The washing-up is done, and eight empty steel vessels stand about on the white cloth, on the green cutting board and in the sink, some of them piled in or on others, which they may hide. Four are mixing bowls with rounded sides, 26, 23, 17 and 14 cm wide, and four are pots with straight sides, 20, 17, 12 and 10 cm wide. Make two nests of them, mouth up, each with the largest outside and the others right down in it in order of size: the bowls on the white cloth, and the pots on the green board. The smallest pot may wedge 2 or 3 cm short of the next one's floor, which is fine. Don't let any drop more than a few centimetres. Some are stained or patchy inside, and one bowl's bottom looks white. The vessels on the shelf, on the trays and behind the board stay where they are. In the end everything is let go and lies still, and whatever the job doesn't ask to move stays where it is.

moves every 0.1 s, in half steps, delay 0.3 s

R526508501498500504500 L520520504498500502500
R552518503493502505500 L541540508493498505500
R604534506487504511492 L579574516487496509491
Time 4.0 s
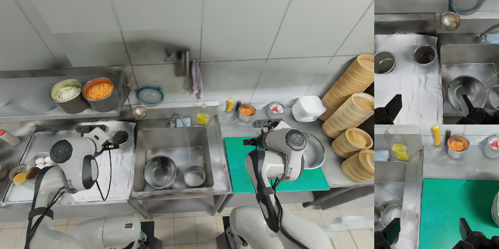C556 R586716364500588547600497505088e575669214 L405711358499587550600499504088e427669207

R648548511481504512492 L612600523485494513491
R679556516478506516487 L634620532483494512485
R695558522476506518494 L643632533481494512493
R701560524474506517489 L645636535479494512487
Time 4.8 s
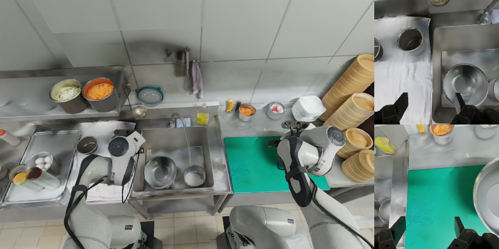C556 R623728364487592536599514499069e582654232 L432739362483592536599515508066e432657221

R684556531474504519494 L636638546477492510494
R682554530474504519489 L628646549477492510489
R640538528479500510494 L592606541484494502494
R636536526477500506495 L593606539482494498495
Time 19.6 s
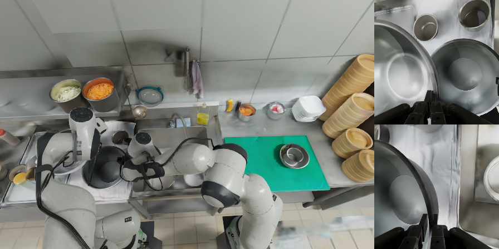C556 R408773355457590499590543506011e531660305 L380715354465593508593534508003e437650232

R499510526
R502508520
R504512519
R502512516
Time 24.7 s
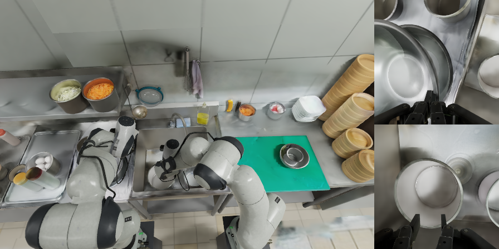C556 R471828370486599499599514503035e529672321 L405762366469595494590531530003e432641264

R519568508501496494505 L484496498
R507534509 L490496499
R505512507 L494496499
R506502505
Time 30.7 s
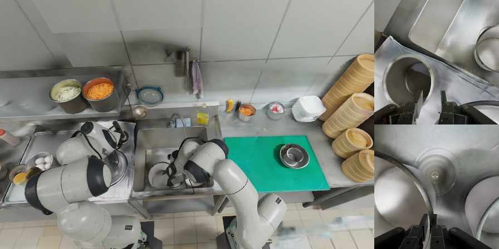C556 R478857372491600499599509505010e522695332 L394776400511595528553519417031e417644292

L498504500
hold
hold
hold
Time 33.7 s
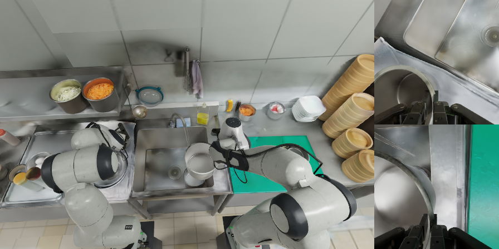C556 R558769366495600497600505503010e586641269 L396791405511595529553519417010e417650307

R662456470505496507490 L501500494
R659458480503496506490 L501500494
R658456492503496506490 L500500496
R655456501504496504490 L500500496
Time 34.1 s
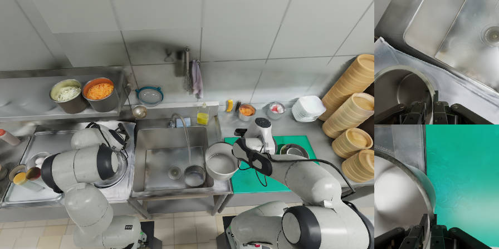C556 R584766364494600498600506503010e591643260 L396791405511595529553519417010e417650307

R652460507
R624472508
R596482508
R550490505494496501490
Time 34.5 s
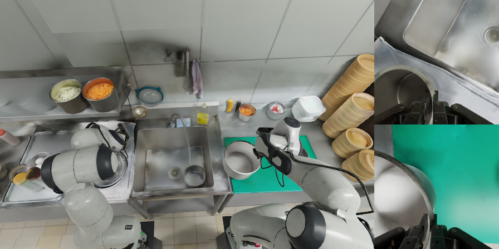C556 R614760364492600502600508503010e592644258 L396791405511595529553519417010e417650307

R514494501494496501490
R490496499496496504490
R478494496497494506490
R474490495499494506490
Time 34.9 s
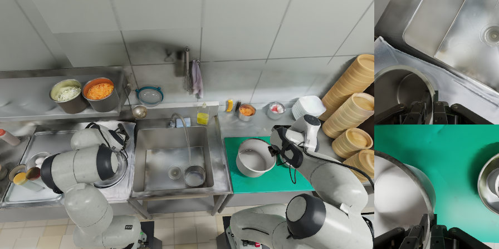C556 R625759365494600501600506503010e592643262 L396791405511595529553519417010e417650307

R474488497499496506490
R476488498501496506490
R480488500501498506490
R484490498503500506490
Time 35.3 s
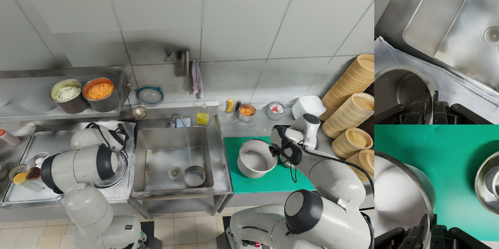C556 R625759365494600498600506504010e592643264 L396791405511595529553519417010e417650307

R488490499504500504490
R492492497
R494496497
R494500497
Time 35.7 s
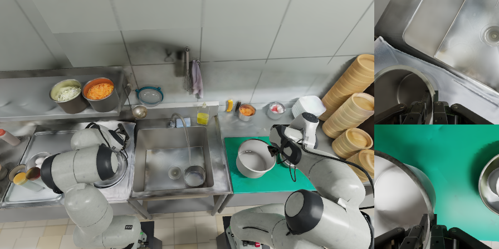C556 R624759365493600498600507505010e593643263 L396791405511595529553519417010e417650307

R494504497
R496506498
R498506498
hold
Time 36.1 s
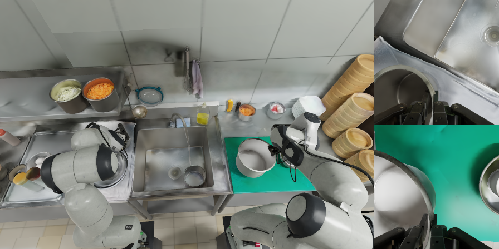C556 R623757365491600499599509505010e593643262 L396791405511595529553519417010e417650307

hold
R502500504
R504500504
R504500504
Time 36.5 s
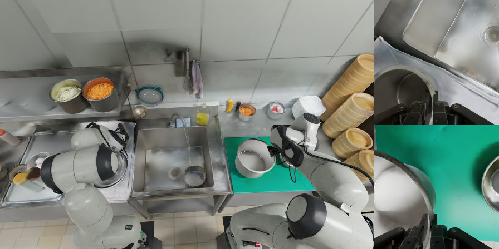C556 R622758365491600499599509505010e593643261 L396791405511595529553519417010e417650307

hold
hold
hold
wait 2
R502524498
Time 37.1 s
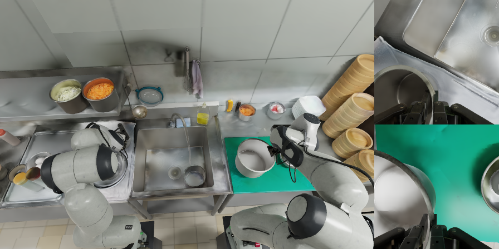C556 R623758365491600500599509505010e593643261 L396791405511595529553518417010e417650307

R502546498
R500560496
R502566496
R506560499
R508550501
R510542503
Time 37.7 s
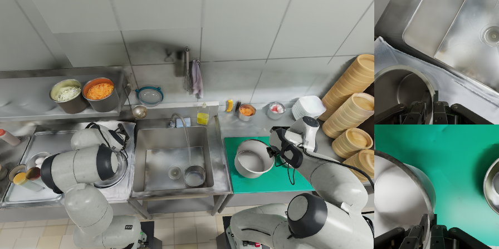C556 R622763364491600502599509505010e594643262 L396791405512595529553518417010e417650307

R510540503
R510530503
R510524501
R508518501
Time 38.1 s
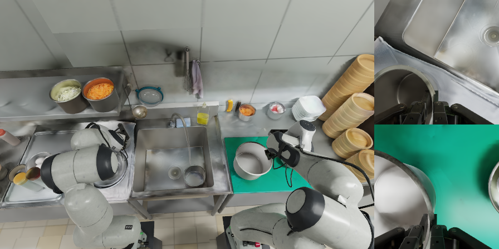C556 R622768364491600501599509505010e593643265 L396791405512595528553518417010e417650307

R508514501
R508512501498500500518
R508512501498500500518
R510484501496500500518
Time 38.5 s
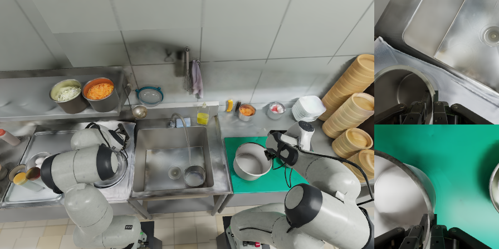C556 R622770364491600501599509505010e593642267 L396791405512595528553518417010e417650307

R514456499496498500509
R510420497
R503392494
R460394482498500498504
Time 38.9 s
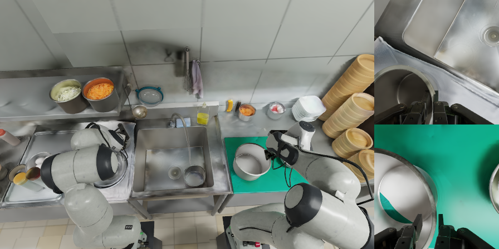C556 R623768365490600501599510505028e593642266 L396791405512595528553518417010e417650307

R421406468500502496500
R374444449501504492510
R346478436501504490507
R332510427501504488508
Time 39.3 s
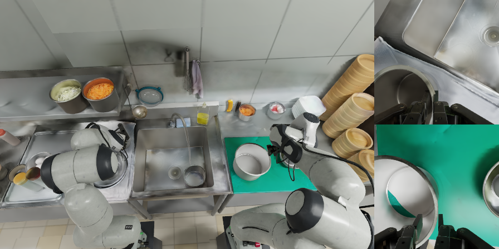C556 R617755366489599499599511507031e592643260 L396791405512595528553518417010e417650307

R333530423501504486500
R334538433503506486500
R330540447505506486500
R327542462505506488500
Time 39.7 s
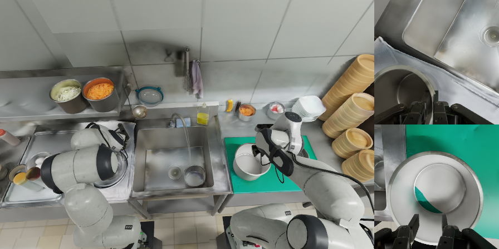C556 R591756359492600498599508508039e591646250 L396791405512595528553518417010e417650307

R326542472503506490500
R328544487503506490500
R333546499501506490500
R336554516497506488500
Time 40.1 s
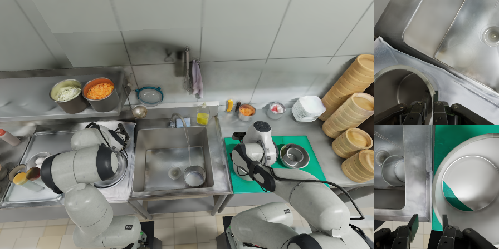C556 R566761355496600499600504508040e590646248 L396791405512595528553518417010e417650307

R334560528495506487500
R333566543493506485500
R332572553493506487500
R338594556493506487500
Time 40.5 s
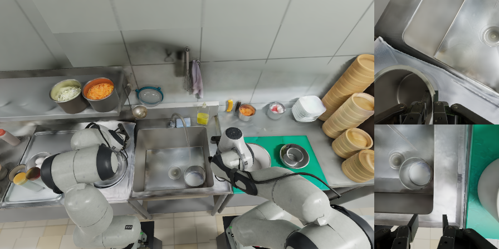C556 R536767355498600502600502508040e584643261 L396791405512595528553518417010e417650307

R346614555493506489500
R367642547495506489500
R385662543495506489500
R412680535497504490500
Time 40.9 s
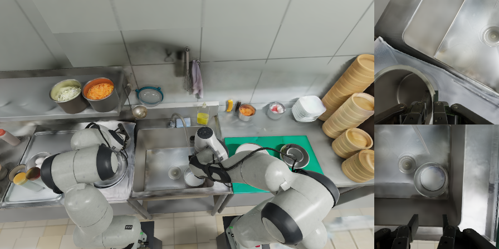C556 R512778362502600501600498507040e569642284 L396791405512595528553518417010e417650307

R431690529497504492500
R449696523499504494500
R462698518501504494500
R478692516501502494500
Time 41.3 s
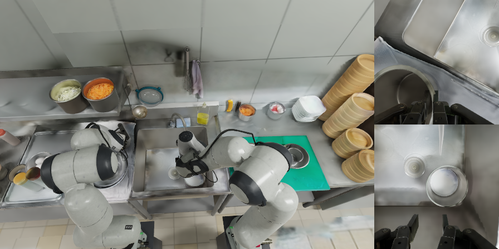C556 R498802366504600499600496506040e552652308 L396791405512595528553518417010e417650307

R487686511501502494500
R491654509
R493622507
R495572506
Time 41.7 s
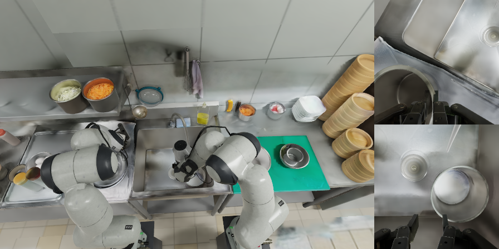C556 R495827367505600499600495506040e540665322 L396791405512595528553518417010e417650307

R496532504
R498506502
R500494498
R503494494
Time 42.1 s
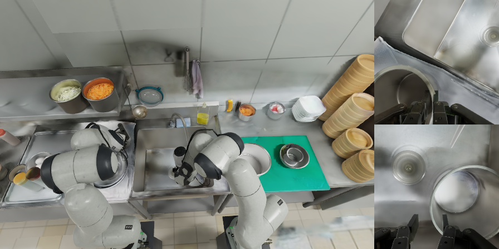C556 R494843368505600498600495506040e533677330 L396791405512595528553518417010e417650307

R505496492
R505496492
R507496495
R507496495
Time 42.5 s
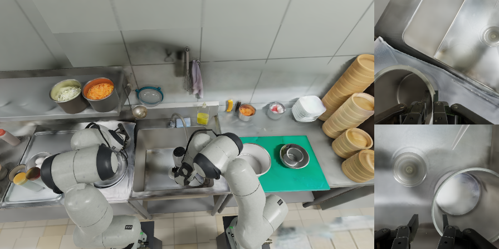C556 R494843369506600499600494506040e532679330 L396791405512595528553518417010e417650307

R507496495
R507494495
R504494496
R502494496
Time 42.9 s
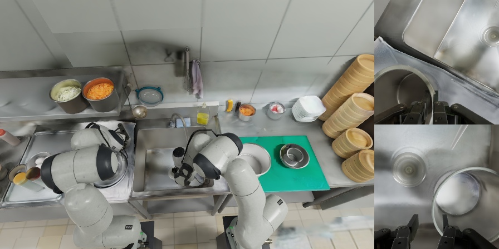C556 R494843369506600499600494505040e532679330 L396791405512595528553518417010e417650307

R502494498
R500496498
hold
hold
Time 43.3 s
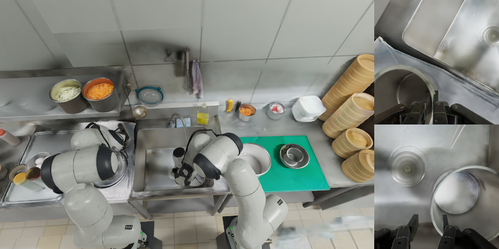C556 R494843368507600499600493505040e532678330 L396791405512595528553518417010e417650307

hold
hold
R500522504
R503544506
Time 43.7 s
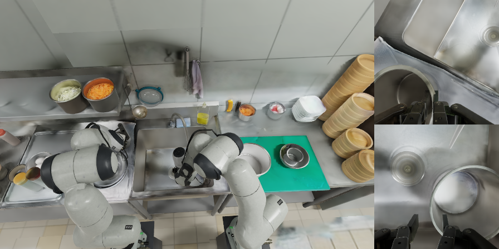C556 R495842368507600499600493505040e532678330 L396791405512595528553518417010e417650307

R503566508
R503588508
R497592512
R490590515
R486570515
R486550517
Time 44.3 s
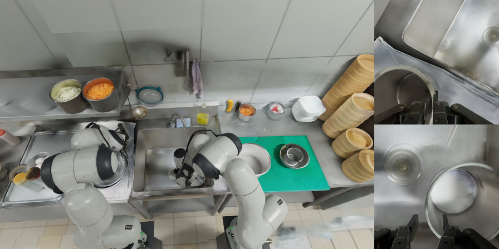C556 R497848367508600498600492505040e531681331 L396791405512595528553518417010e417650307

R486534517
R486526515
R489524513
R489524511
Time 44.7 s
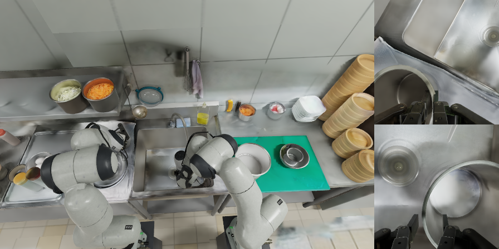C556 R497853368508600498600492505040e529687333 L396791405512595528553518417010e417650307

R491524509502500502461
R493522507502500502461
R495514506502500500461
R498506502500500500476
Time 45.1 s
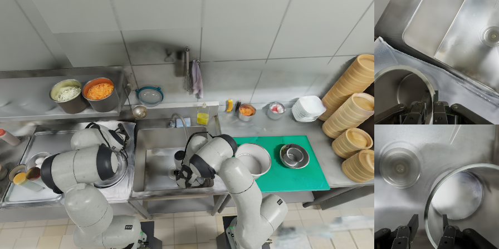C556 R496855369507600499600493505039e529688334 L396791405512595528553518417010e417650307

R500498500500500500491
R502498498500500500491
R502498498500500500491
hold
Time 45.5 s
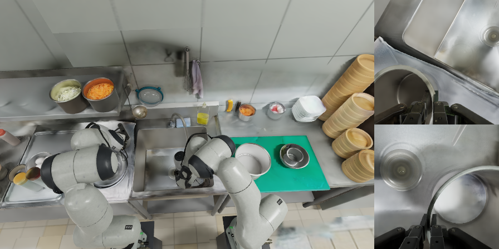C556 R495857369506600500600494505009e528688334 L396791405512595528553518417010e417650307

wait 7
R502470498
R502442498
R498388504
R493336507
R489290509
R490264503
R490258497
R495262491
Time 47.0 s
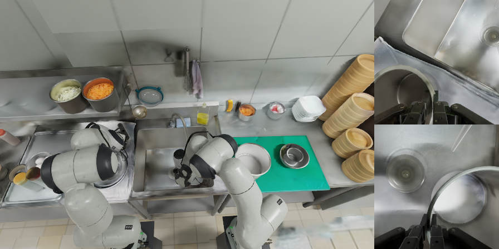C556 R492841373507600502600493505009e533678329 L396791405512595528553518417010e417650307

R499272492494498501491
R499280494494498501491
R503284494494498501491
R506286497496498504491
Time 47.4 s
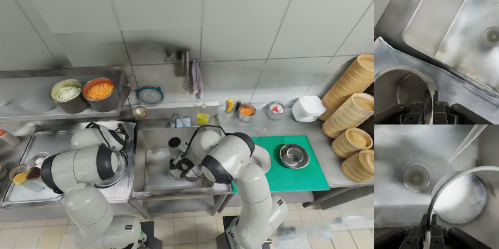C556 R490813375508600502600492503009e542662319 L396791405512595528553518417010e417650307

R518286498496500504491
R530286501496502504491
R552292499496504504491
R569298497495506506491
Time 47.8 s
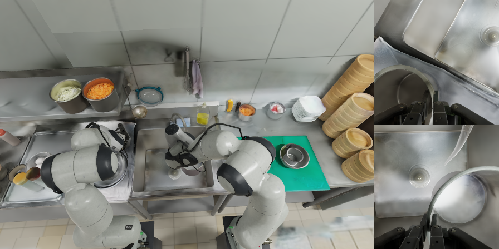C556 R490784377508600501600492501009e553649305 L396791405512595528553518417010e417650307

R595314493495510506491
R616326490495514506491
R638350486497518506491
R653368481497520506491
